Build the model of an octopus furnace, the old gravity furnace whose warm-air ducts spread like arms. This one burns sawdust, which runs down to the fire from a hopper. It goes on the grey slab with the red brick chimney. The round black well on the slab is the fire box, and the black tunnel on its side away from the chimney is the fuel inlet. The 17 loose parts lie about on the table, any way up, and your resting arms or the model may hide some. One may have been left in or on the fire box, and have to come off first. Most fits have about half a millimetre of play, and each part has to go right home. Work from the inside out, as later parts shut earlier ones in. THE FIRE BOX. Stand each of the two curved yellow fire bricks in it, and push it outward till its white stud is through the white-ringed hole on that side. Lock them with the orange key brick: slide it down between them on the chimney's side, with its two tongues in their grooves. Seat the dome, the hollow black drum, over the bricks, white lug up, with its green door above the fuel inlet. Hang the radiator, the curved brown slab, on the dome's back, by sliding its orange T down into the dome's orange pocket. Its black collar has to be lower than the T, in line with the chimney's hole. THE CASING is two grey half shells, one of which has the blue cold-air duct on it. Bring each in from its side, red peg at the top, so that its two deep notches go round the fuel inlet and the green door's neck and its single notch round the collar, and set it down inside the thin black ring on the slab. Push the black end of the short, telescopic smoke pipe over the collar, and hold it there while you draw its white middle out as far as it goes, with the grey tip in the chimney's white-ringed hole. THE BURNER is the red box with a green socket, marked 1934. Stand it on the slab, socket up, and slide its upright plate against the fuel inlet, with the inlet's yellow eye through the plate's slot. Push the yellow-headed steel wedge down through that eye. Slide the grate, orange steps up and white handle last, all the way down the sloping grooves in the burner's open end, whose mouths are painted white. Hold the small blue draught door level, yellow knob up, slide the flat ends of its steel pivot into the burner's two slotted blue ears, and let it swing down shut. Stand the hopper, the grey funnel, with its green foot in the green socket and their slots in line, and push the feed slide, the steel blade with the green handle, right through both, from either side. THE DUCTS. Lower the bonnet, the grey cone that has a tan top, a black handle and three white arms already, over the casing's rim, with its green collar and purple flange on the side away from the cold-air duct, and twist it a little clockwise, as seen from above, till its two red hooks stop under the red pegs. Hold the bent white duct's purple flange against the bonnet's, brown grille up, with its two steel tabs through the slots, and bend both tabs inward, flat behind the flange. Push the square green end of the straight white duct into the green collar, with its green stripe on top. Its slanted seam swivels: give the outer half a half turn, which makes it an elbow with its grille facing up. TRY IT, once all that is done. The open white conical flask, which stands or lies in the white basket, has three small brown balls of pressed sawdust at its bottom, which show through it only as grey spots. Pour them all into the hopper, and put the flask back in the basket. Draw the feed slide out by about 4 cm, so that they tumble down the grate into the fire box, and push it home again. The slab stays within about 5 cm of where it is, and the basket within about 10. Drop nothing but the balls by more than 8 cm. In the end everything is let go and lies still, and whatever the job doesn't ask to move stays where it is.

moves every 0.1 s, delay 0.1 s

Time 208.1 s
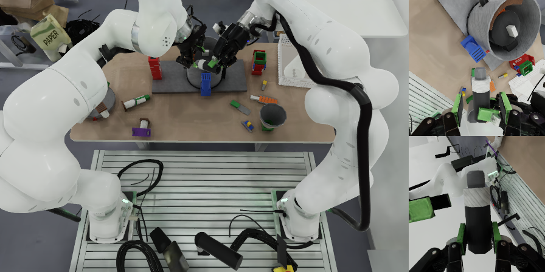C564 R507681407435541437543589514034e591628343 L495673412530593523547465581053e410616297

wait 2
L503507503
L506515505501500501500
L508521507
L508520507
L505514505
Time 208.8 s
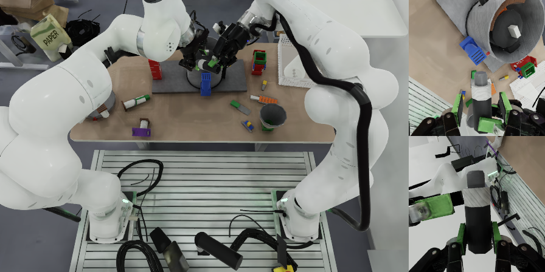C564 R507681407435541437543589514034e591628343 L497679414530593523547465581053e410616300

L504511504
L503507502
L502505502
L501502502500500500460
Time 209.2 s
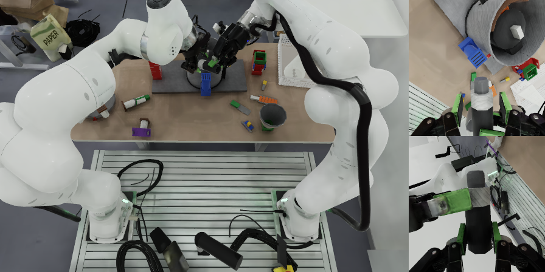C564 R507681407435541437543589514034e591628343 L499683415530593523547464581053e411616302

L501501501500500500460
L501501501500500500460
L501501501500500500460
L501501500499500500467
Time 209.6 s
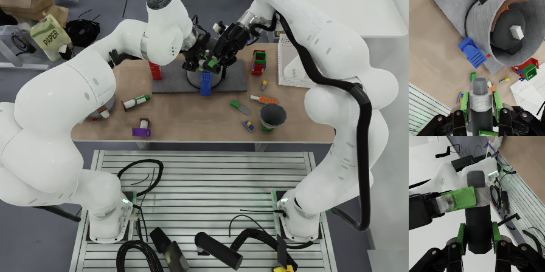C564 R507681407435541437543589514034e591628343 L499683415530592524547464581033e411616302

L501501500499500500467
L501501500499500501467
hold
hold
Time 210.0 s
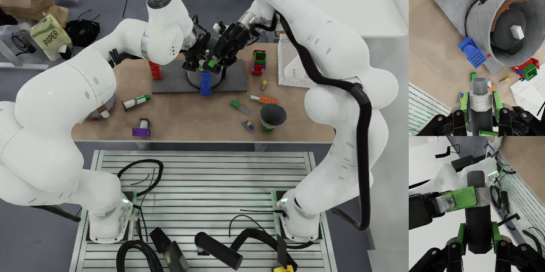C564 R507681408435541437543589513034e591628343 L499683416530593523547465581033e411616302

hold
hold
R499499499500500500514
R499499499500500500513
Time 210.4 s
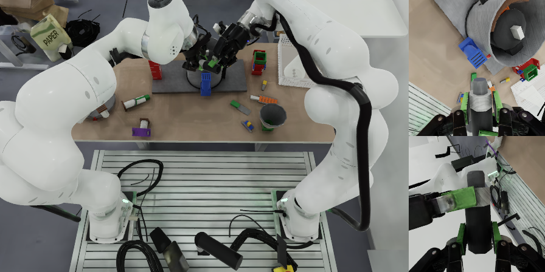C564 R507681408435541437543589513034e591628343 L499683416529593523547465581033e411616303

R499499499500500500513
R501500501500501499505
R508498507 L499498501
R513494510 L499498501
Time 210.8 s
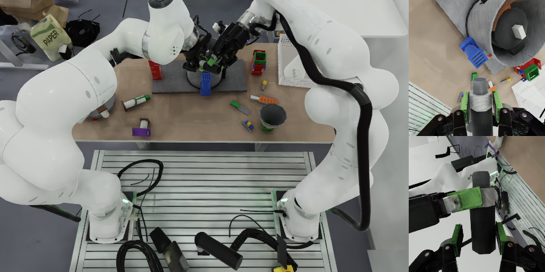C564 R507680408434542437543589514046e591628343 L499684415529593522547466581033e411616302

R522491515501500498500 L489494486499497501490
R526492517502501497500 L479490471497494503490
R538496516508505491500 L459497473494489507490
R547499513513508487500 L448508488491485510490
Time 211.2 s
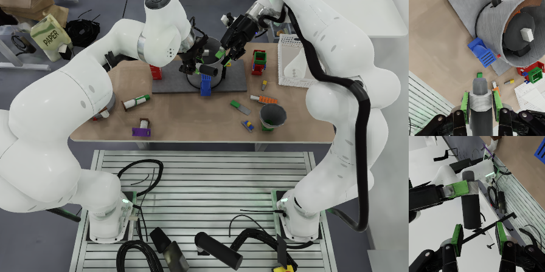C564 R516677414434546440547587515046e594627343 L493682408525595521543470585033e410616297

R553500508518511483500 L446519522491486510490
R551503505518512483500 L454518540493488508490
R551508506518512483500 L458518548494488508490
R551507507518512483500 L458518546494488509490
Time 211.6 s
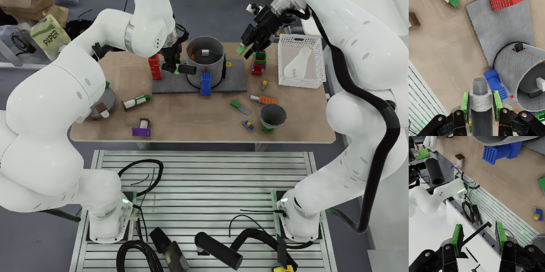C564 R537676420440572466568569526046e600620327 L472689416509599513527485595033e410616301

R553505508519512483500 L462517547495488509490
R553505507519513483500 L464519549495488510490
R553506506519513484500 L482524551496488510490
R552506507519513484500 L499526551496488510490
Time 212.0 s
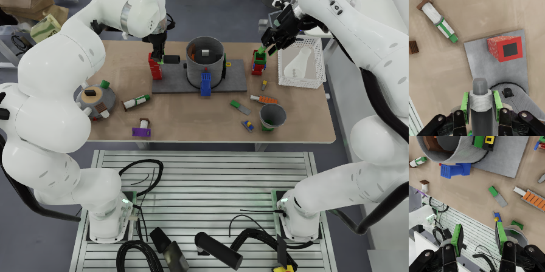C564 R559677424455590498586543528046e607615308 L455698436494600506511495599033e409619323

R541505506515510488500 L513526540497490508490
R531504504511507491500 L514525531498492507490
R515504503505504495500 L507527517500496504490
R505502501502501498500 L501531508500498503490
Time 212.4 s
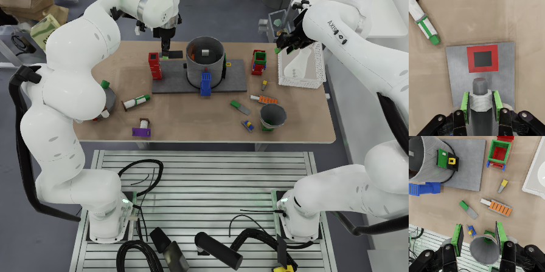C564 R574677427470593522594525522046e611615294 L459709451484599500498499600033e411629346

L496527503
L497520502
L499508500
L499503500
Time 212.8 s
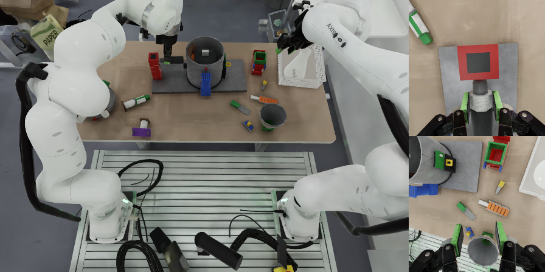C564 R575678427471593523594524522046e611616293 L458719452482598500497500600033e412631349

hold
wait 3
L498502499
L497505499499501500490
L497506500
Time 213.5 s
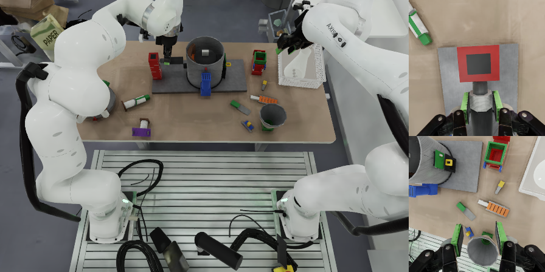C564 R575678427471593523594524523046e611615293 L458720452482598500497500600033e412631349

L499506501
L500507501
L501509500
L500509500
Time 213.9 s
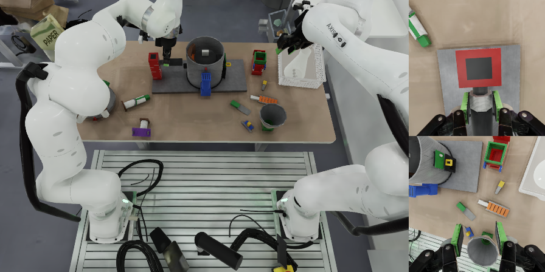C564 R575678427471593523594524523046e611615293 L457722452482598499497500600033e412632349

L500508501
L500508501
L501508501
L501509501
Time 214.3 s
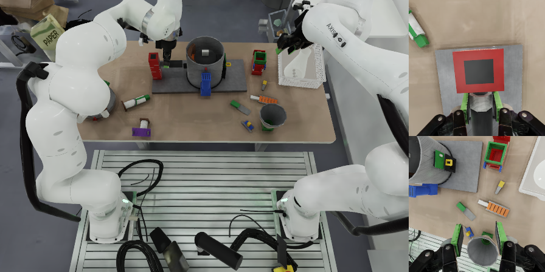C564 R575678427471593523594524523046e611615293 L457725452482598499498500600033e411632350

L501508501
L500507501
L501504500
L501502501
